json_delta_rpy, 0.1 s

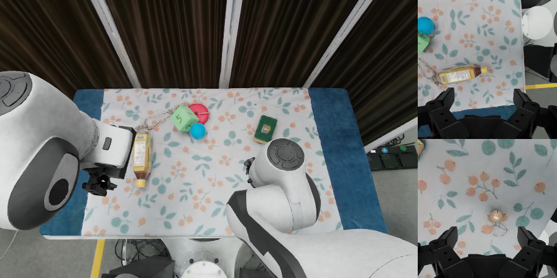R 380 -113 113, 1 -1 -100, -86 -50 -1, 85. L 337 248 322, 4 -1 -100, -100 1 -4, 85. Camera 216 10 858, 38 6 -92, 13 -99 -1

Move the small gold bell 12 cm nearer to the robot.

{"right": {"position": {"x": 0.4, "y": 0.0, "z": 0.1}}}
